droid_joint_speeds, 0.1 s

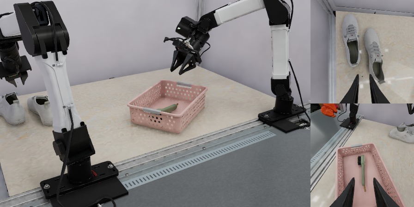R joints 35 99 75 -42 -49 -66, 248 -75 176, -20 78 -59, 94 32 10, 39. L joints 13 106 90 -47 15 8, 452 457 161, 49 -15 -86, -2 -99 16, 22. Camera -721 591 555, 79 -46 -40, -51 -86 0

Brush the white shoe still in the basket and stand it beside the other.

[0.00, 0.00, 0.00, 0.00, 0.00, 0.00, 0.58, -0.39, -0.28, -0.60, 0.45, -0.85, -0.58, 0.77]
